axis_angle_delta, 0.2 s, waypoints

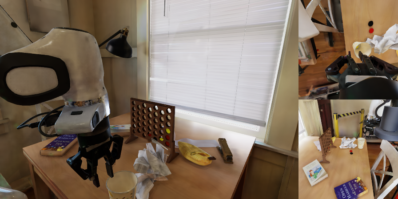R 359 -161 153, 11 -1 -99, 99 0 11, 37. Camera 181 -494 446, 70 67 -24, 70 -72 1

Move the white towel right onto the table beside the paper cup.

position: 0.3 -0.5 -1.2; rotation: -0.14 -0.91 -0.38 0.9; gripper: 3.7
